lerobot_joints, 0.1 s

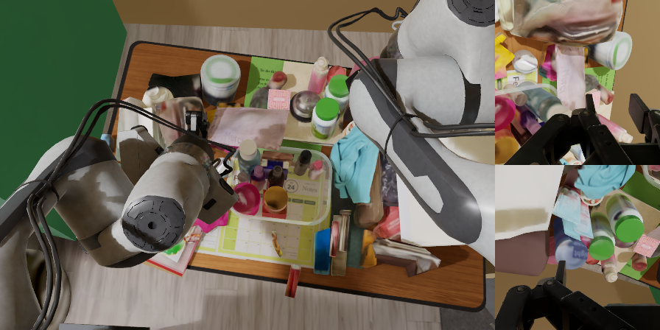R joints 7 -10 -1 -130 -2 133 -13, 541 -240 303, 21 2 -98, -33 94 -5, 88. L joints -10 -26 -18 -160 33 168 30, 435 84 272, 62 -5 -79, 79 1 62, 40. Camera 148 -10 1034, 29 1 -96, 4 -100 0
{"right_j1.pos": 7.4, "right_j2.pos": -9.8, "right_j3.pos": -0.5, "right_j4.pos": -130.1, "right_j5.pos": -1.7, "right_j6.pos": 133.2, "right_j7.pos": -12.6, "right_grip.pos": 100, "left_j1.pos": -9.9, "left_j2.pos": -26.2, "left_j3.pos": -18.3, "left_j4.pos": -160.2, "left_j5.pos": 33.0, "left_j6.pos": 167.8, "left_j7.pos": 29.8, "left_grip.pos": 45}

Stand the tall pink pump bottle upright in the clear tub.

{"right_j1.pos": 8.3, "right_j2.pos": -0.2, "right_j3.pos": 0.0, "right_j4.pos": -120.0, "right_j5.pos": -0.4, "right_j6.pos": 128.6, "right_j7.pos": -15.4, "right_grip.pos": 100, "left_j1.pos": -18.5, "left_j2.pos": -36.4, "left_j3.pos": -9.2, "left_j4.pos": -163.6, "left_j5.pos": 27.4, "left_j6.pos": 160.8, "left_j7.pos": 38.9, "left_grip.pos": 64}
